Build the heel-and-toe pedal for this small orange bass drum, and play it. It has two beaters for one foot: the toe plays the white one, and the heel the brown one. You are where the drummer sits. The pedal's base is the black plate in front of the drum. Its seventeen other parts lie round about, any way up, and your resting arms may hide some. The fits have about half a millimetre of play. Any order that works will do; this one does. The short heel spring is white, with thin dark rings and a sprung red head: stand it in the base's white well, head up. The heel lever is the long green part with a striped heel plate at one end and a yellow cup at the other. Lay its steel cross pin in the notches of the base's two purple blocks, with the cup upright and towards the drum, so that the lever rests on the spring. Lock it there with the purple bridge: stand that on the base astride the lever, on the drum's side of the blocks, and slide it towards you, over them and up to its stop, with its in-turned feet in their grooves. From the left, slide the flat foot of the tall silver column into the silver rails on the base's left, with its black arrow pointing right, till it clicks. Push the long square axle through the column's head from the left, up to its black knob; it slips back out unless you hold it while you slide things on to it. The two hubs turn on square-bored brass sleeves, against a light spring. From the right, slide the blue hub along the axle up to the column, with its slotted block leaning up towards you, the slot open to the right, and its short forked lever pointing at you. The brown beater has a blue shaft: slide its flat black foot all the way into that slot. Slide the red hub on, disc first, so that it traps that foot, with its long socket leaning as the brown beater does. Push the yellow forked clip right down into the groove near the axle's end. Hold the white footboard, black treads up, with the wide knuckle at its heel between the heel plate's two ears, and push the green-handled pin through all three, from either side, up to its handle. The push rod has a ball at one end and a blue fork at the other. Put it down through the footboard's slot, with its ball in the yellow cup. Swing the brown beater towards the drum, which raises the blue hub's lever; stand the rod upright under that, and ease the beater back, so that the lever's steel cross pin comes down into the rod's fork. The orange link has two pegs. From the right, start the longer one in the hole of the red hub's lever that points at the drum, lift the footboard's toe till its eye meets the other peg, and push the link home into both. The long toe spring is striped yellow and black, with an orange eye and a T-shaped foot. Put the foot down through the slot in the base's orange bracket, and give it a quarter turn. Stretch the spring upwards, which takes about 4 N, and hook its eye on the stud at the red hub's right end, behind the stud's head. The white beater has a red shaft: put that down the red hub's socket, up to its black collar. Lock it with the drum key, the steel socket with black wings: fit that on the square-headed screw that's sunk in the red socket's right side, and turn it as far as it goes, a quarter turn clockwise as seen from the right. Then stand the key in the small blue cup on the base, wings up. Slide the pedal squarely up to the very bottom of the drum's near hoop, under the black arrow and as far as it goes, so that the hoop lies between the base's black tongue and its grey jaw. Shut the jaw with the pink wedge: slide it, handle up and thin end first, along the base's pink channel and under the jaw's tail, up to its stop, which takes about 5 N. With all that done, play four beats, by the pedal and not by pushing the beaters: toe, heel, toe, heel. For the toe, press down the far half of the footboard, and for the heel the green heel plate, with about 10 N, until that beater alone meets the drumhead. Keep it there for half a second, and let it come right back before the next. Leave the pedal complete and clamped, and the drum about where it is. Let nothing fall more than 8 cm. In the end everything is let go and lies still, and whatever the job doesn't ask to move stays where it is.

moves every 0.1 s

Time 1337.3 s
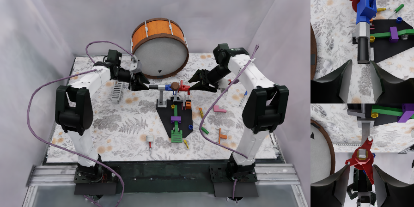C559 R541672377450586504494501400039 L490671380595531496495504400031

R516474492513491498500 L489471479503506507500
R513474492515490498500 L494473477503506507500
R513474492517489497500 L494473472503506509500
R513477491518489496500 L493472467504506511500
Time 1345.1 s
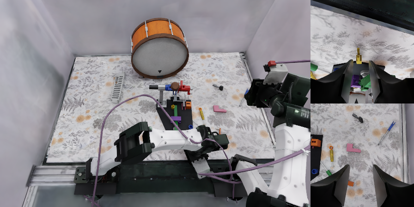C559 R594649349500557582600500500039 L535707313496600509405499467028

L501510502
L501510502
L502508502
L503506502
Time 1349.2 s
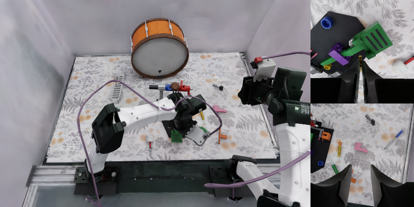C559 R584644348490559580598494517031 L523691329519598495434509425004

R475472488497484482500 L468490492482474498496
R477474485497485481500 L468492489481474499496
R480474483498485480500 L467493486481474500496
R482474482499485480500 L467494483481475502496
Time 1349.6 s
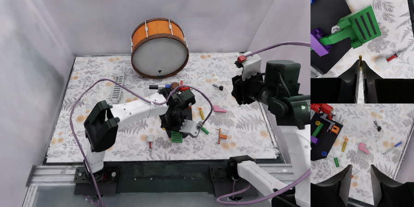C559 R572634344481561577589478540031 L512692329518597485456495410004

R486475481500485479500 L468493481481475503496
R488475480500485479500 L469492480481475503496
R490476480501485479500 L470491478481475503496
R492475479503485479500 L470490478480474503496
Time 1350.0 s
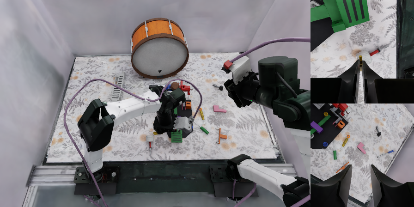C559 R564626338475563573574464557031 L502694325516596475478479405004

R495475479504485480500 L472489477481474504496
R498475479505485480500 L473489476481474504496
R496481486506486480500 L476489476481474504496
R491487493506486480500 L479488476481474504496
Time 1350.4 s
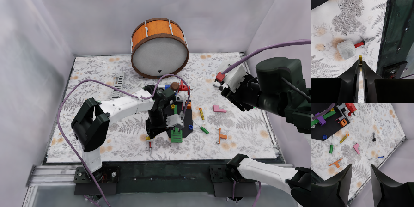C559 R559619332469564571556452567031 L495694321515593467499466406004

R483502504505488480500 L488489481483475502496
R476509513506490481500 L496491484484476501496
R475512517506492484500 L501492487486479499496
R471516518507493486500 L506493490488479498496
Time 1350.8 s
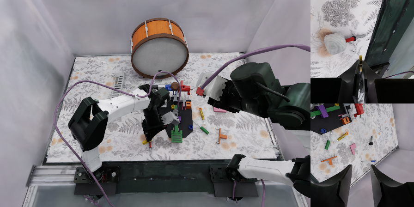C559 R551623332470569566533443575031 L491694317518589459522455413004

R467515519508493488500 L508494493488479498496
R462516518509492489500 L511495496489479497496
R461515515510492490500 L512496497489479497496
R461517513510492491500 L513498498488479497496
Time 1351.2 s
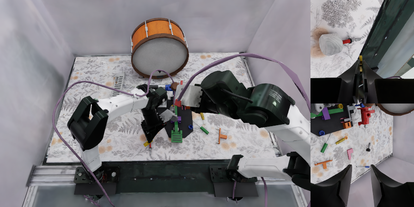C559 R540632335471572564516438577031 L492694316524587457537450421004

R461518510510491491500 L513499498488479497496
R461519507511491491500 L513499499487479498496
R461520505511491491500 L513500499487479498496
R461521503511491491500 L513500499486479498496
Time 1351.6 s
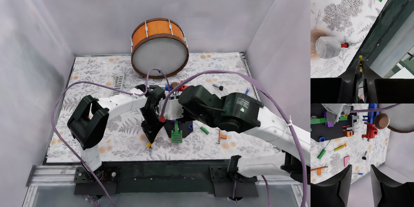C559 R530640334470572563500434575031 L494695317530584456548446431004

R463522500511491492500 L513500499486480498496
R465522497512491492500 L513499500486480498496
R466523495512491492500 L513499501486480498496
R468523492512490492500 L512499501485480498496
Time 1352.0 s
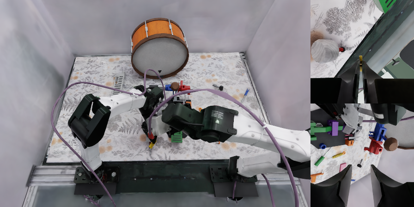C559 R519650331469572562483431571031 L496697317536581454560442445004

R469524491512490492500 L512498502485480498496
R471524489513490492500 L512498503485480498496
R473524487513490493500 L513495504485480497496
R475525485514490493500 L513493506485480496496
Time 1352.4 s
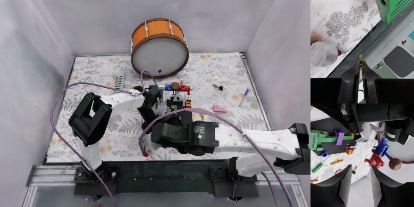C559 R510662325467571562465430562031 L499698318543577453570439463004

R478524485513491493500 L513492507486480496496
R480524483514490493500 L512490507486480496496
R482525482514490494500 L510488507485480495496
R486523483514491494500 L509486507486482495496
